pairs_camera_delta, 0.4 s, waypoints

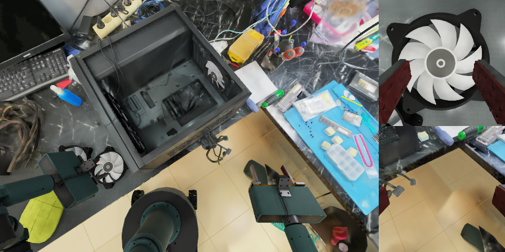R 241 134 506, 1 -61 79, 100 1 -1, 86. L -302 143 560, 27 2 96, 65 74 -19, 50. Camera 651, 0 -25 -97

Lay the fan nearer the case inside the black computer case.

R: position x=+0 y=+0 z=+0 | L: position x=+2 y=+7 z=+43 rotation rx=+0.0 ry=+0.6 rz=+0.1 grip=-1
